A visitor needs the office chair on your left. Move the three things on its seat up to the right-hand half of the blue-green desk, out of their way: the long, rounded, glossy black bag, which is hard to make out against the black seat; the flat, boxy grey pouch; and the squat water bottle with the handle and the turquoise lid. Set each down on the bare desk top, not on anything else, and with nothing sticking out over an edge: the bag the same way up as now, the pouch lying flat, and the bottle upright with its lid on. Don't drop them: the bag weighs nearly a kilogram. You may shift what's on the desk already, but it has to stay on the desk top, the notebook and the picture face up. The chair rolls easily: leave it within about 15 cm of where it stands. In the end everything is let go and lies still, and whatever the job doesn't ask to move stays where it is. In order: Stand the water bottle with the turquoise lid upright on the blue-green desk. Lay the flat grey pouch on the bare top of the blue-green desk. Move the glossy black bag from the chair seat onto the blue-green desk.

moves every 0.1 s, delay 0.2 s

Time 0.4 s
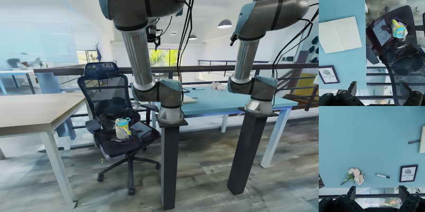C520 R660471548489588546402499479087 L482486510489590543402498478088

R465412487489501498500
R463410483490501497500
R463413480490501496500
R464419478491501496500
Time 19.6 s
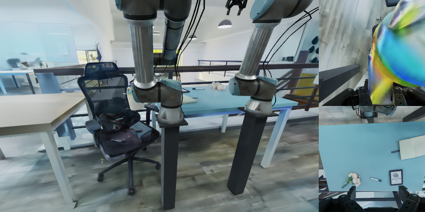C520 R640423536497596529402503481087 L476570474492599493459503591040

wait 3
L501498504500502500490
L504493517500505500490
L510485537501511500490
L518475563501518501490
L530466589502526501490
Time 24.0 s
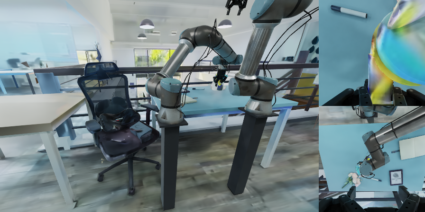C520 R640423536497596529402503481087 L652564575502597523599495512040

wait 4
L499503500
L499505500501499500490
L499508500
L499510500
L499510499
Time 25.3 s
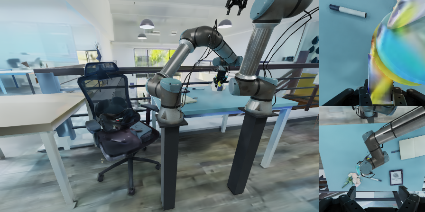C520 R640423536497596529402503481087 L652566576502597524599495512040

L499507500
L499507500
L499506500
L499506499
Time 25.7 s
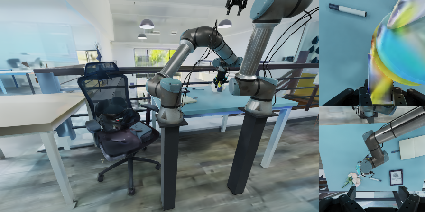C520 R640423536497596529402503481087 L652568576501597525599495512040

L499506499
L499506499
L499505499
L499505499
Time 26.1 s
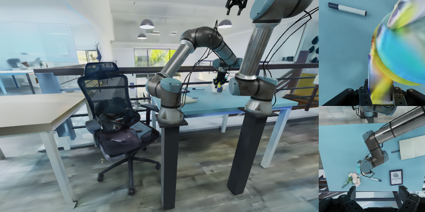C520 R640423536497596529402503481087 L652569576501597525599495512040

L499505499
L500505500
L500506500
L500506500
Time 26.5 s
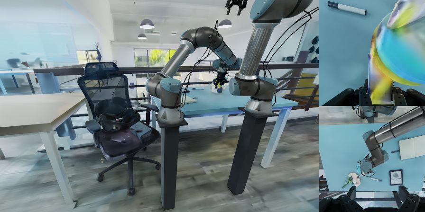C520 R640423536497596529402503481087 L652570576501597525599495512040

L500504500
L499503499
L499502499
L499502499
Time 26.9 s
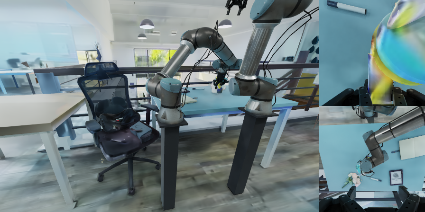C520 R640423536497596529402503481087 L652571576501597525599496512040

hold
hold
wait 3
L500500500500500500540
L500500500500500500540
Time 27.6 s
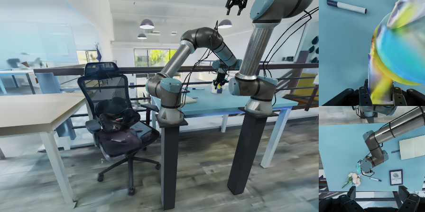C520 R640423536497596529402503481087 L652571576501597525599496512040

L500500500500500500540
L500500500500500500540
L500499500500500500540
L500499500500500500529
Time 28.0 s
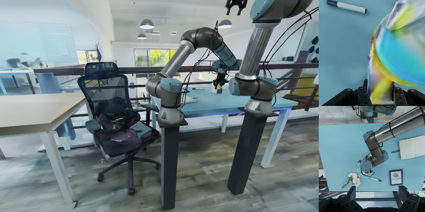C520 R640423536497596529402503481087 L652571575501597525599496512051

L500499500500500500514
L500499500500500500508
L500499500500500500506
hold
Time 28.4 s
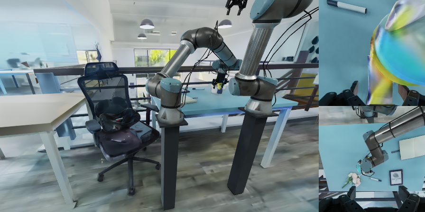C520 R640423536497596529402503481087 L652572575501597525599496512084

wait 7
L500495499
L500489497
L500484495
L500480494
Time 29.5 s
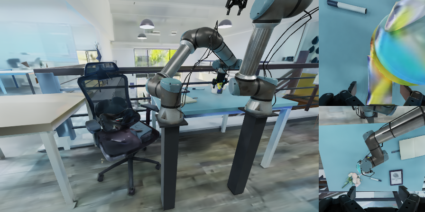C520 R640423536497596529402503481087 L652571575501597525599496512088

L500478494
L500477494
L500477494
L500477494
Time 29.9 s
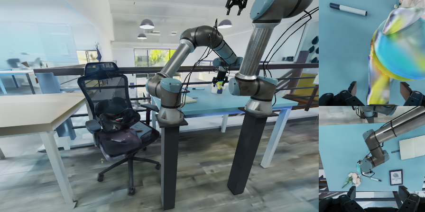C520 R640423536497596529402503481087 L652566574501597525599496512088

L500477494
L499477494
L499477494
L499476495
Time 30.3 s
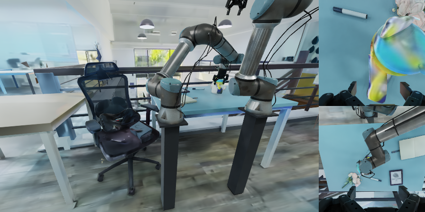C520 R640423536497596529402503481087 L652561573501597525599496512088

L500476495
L500476496
L500476496
L500482497
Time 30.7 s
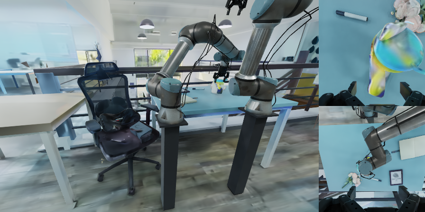C520 R640423536497596529402503481087 L652555571501597525599496512088

L500488498
L500494499
L500497499
hold
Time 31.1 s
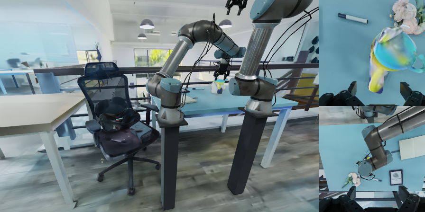C520 R640423536497596529402503481087 L652550571501597525599496512088

hold
hold
hold
hold
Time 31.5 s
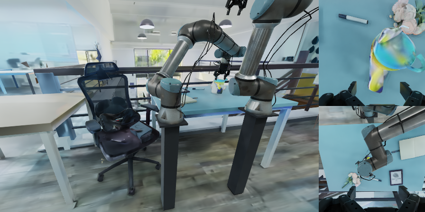C520 R640423536497596529402503481087 L652549571501597525599496512088

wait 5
L495501501500499501500
L482500504501499504500
L461498508501499508500
L434494513501499514500
L406488516501499520500
L378483517500499527500
L399484513500499522500
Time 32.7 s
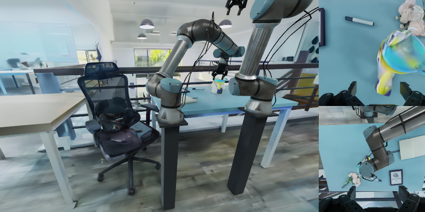C520 R640423536497596529402503481087 L644550572495597526599502513088

L379479512499500527500
L359472508498501531500
L384476505498501526500
L360467501496502531500
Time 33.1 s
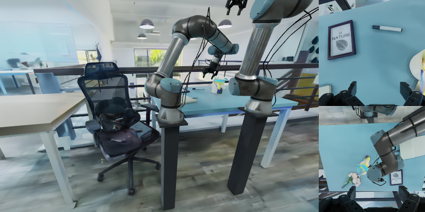C520 R640423536497596529402503481087 L617546576475593525597522514088

L395474499496502523500
L369464493494503530500
L400471494495502523500
L370459487492504530500
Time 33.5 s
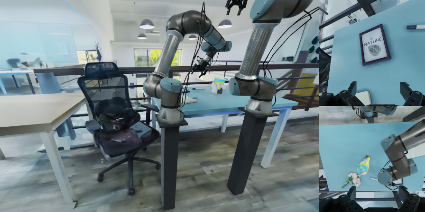C520 R640423536497596529402503481087 L587540576454586523589545512088

L400467489493503524500
L370454481489505531500
L400463484491504524500
L373450475486506531500
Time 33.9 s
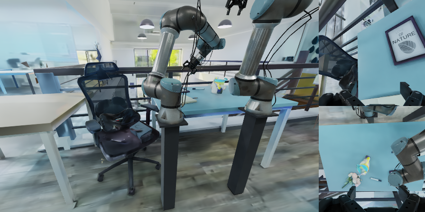C520 R640423536497596529402503481087 L556531574434573520575566506088

L403461480489505524500
L379448471483508531500
L408459477487506523500
L386447468481508530500
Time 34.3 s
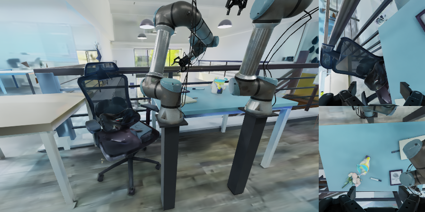C520 R640423536497596529402503481087 L532521569421560517560580497088

L372439459475511534500
L395449465478509528500
L386444458473511531500
L385444453468512533500
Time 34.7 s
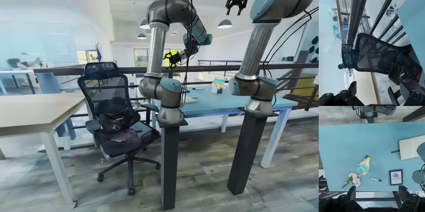C520 R640423536497596529402503481087 L505509562410541515538590480088

L410456461474510526500
L408456456469512527500
L410460453465513527500
L409464448460515528500
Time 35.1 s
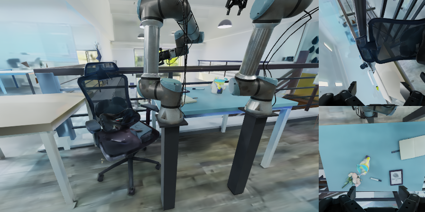C520 R640423536497596529402503481087 L478496551404521516512589457088

L412471444457515527500
L420481443455516524500
L430492444456515521500
L441501446458514517500
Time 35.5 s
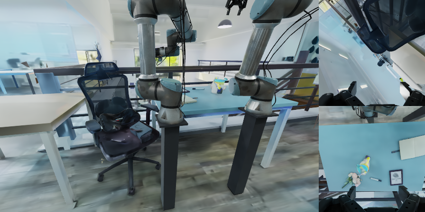C520 R640423536497596529402503481087 L457487539403505524487572432088

L452508450461513514500
L461513454466511511500
L470515460471509508500
L478515467477507506500
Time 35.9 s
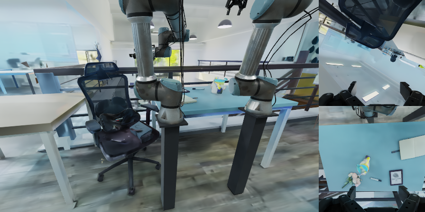C520 R640423536497596529402503481087 L441486527406500535468540414088

L485512476483505504500
L491508484489504502500
L495504491493502501500
L497502495497501501500
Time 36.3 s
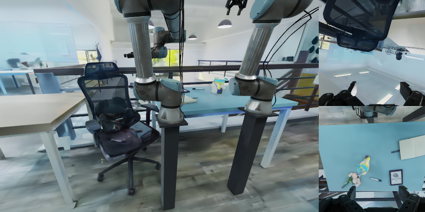C520 R640423536497596529402503481087 L436490518409503540461520410088

L498501497
hold
hold
hold
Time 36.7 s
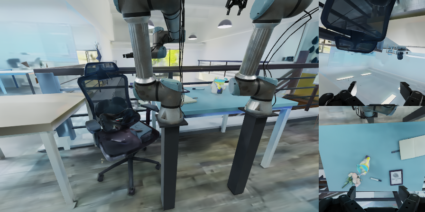C520 R640423536497596529402503481087 L435491517409503542459516410088

hold
hold
hold
L501501503498501500500
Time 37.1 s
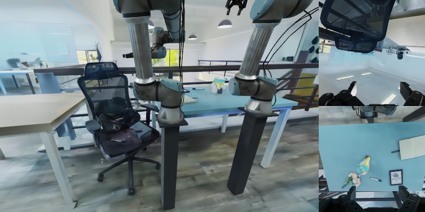C520 R640423536497596529402503481087 L434491516409503542459516410088

L501504509495502501500
L502510519490505502500
L503518532483508503500
L504528544476511504500
L506541555469515505500
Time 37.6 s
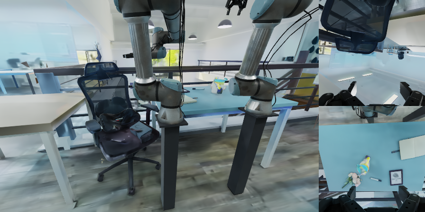C520 R640423536497596529402503481087 L435492519410505544457511410088

L507555564463518506500
L507571570458522506500
L508588573453525506500
L509606571450529505500
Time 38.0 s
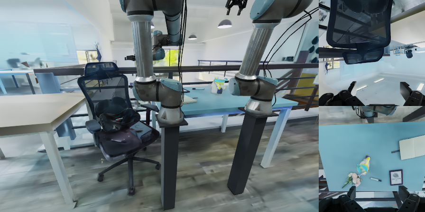C520 R640423536497596529402503481087 L436501531415512551448489415088

L510623567447532503500
L508599548459525501500
L509611541459527499500
L512622532458530496500
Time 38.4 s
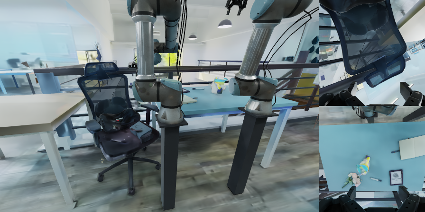C520 R640423536497596529402503481087 L438527550429535561430453445088

L510599523467524496500
L513615517465528494500
L517627508464531491500
L515603504471525492500
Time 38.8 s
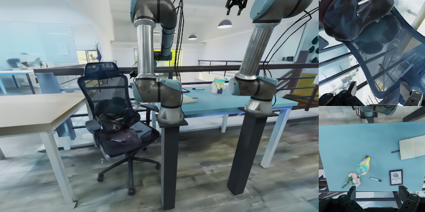C520 R640423536497596529402503481087 L440553557443556561421443478088

L519615496470528489500
L524622486470531485500
L531632477470534481500
L526605478477527483500
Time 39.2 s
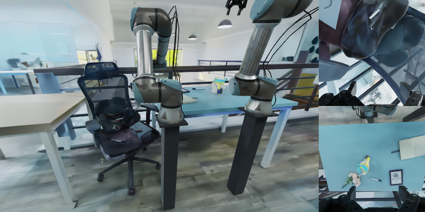C520 R640423536497596529402503481087 L444581558462575554415448512088

L530604471479527480500
L534600466482527478500
L538600460484528475500
L542596456486527473500
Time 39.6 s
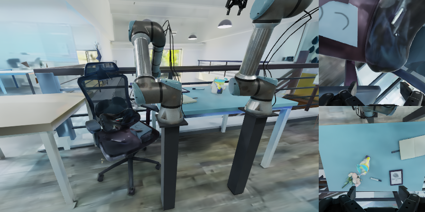C520 R640423536497596529402503481087 L450605553485588545415465540088

L543587455489525472500
L541574456493522472500
L537561460495518474500
L532548466498515478500
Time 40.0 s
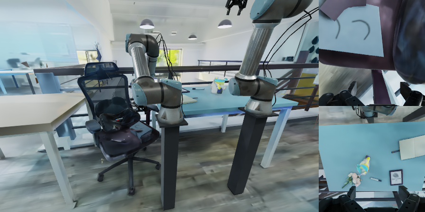C520 R640423536497596529402503481087 L460629543513593534422489561088

L526536473499511482500
L519525481500507487500
L513516488500504491500
L507509493500502495500
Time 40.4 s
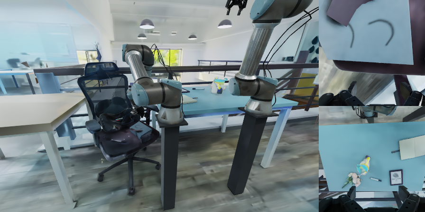C520 R640423536497596529402503481087 L468641535535589528430505572088

L504505496500501497500
L502503498
L501502499
hold
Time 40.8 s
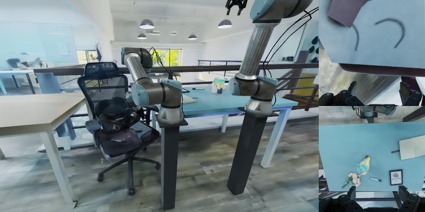C520 R640423536497596529402503481087 L470644533541587528433508573088

hold
hold
hold
hold
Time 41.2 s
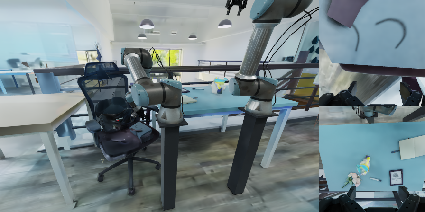C520 R640423536497596529402503481087 L470644533541587527433509574088

hold
L501505500
L501511501
L502517502
L502521503
L503523503
L503524503
L503524503
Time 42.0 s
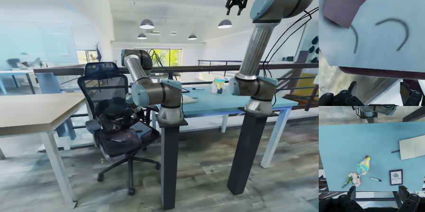C520 R640423536497596529402503481087 L470648533541587527433509573088

L503524503
L498522500
L494520496499500501500
L490518494
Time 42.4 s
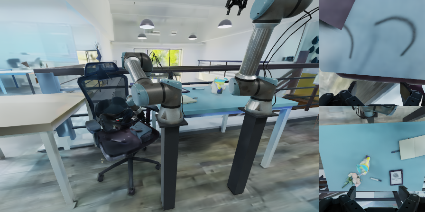C520 R640423536497596529402503481087 L471654533541587527433509573088

L485514491499497502500
L482509490499495502500
L480506489499493503500
L480504488499492503500
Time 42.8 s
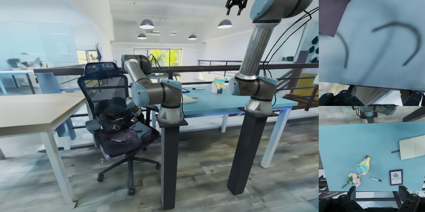C520 R640423536497596529402503481087 L469658532540587527432509573088

L480502486499492504500
L480500486499492504500
L480500485499493504500
L481499484499494504500
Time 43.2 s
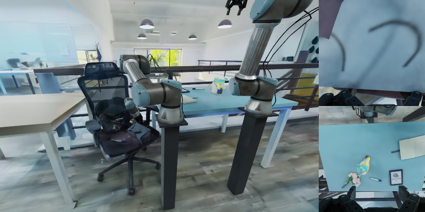C520 R640423536497596529402503481087 L465659529537589528428508569088

L482500483499495504500
L483499481499495504500
L484499481499496504500
L486499480498496505500
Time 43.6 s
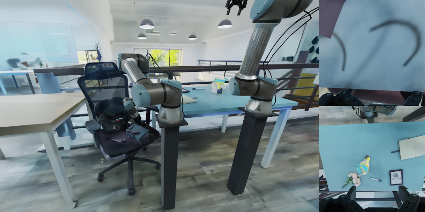C520 R640423536497596529402503481087 L460660525533590529424506565088

L487499480498497505500
L487500479498497505500
L488500479499498504500
L488500479499498504500
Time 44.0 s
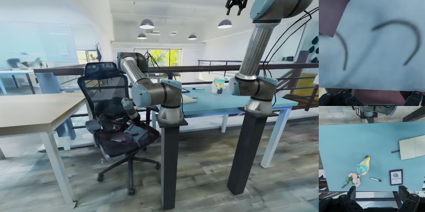C520 R640423536497596529402503481087 L457660520528591529422505562088

L489499478499499504500
L489499478499500504500
L490499478499500504500
L490499478499501504500
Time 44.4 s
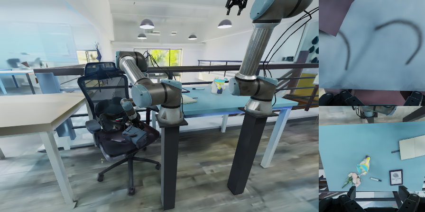C520 R640423536497596529402503481087 L454660514525593528421503561088

L491499478499501503500
L491499477
L491499478500502502500
L492499477
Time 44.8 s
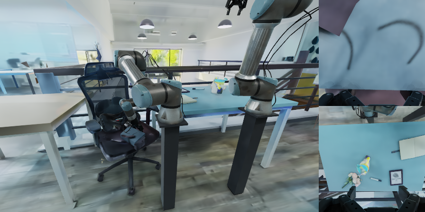C520 R640423536497596529402503481087 L452660509523594527421502561088

L492499477500503501500
L492498477500503501500
L492498477500503501500
L493498477500504500500
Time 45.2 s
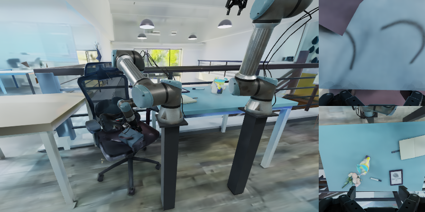C520 R640423536497596529402503481087 L451660504522594526422501563088

L493498477500504500500
L493498477500504500500
L493499477500504500500
L493499476500504500500
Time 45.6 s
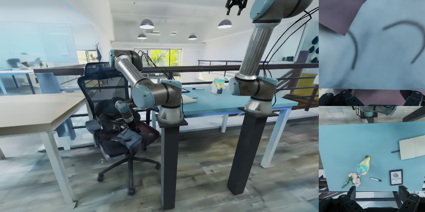C520 R640423536497596529402503481087 L449660498523594525424501565088

L493500476500505500500
L493500476500505500500
L492500477500505500500
L491500477500505500500
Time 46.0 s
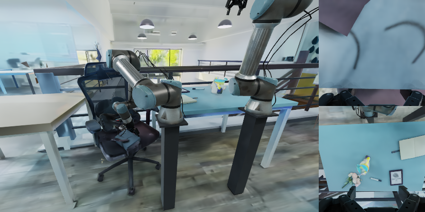C520 R640423536497596529402503481087 L447660493523594525426501568088

L490500477500505500500
L488500479500505500500
L493494484499504501500
L497489489498503502500
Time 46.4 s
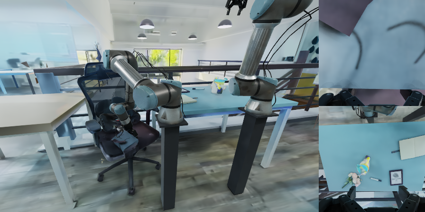C520 R640423536497596529402503481087 L445660487524594524429501571088

L502484493498502503500
L504481496498501503500
L505479497497501503500
L505478497497500503500
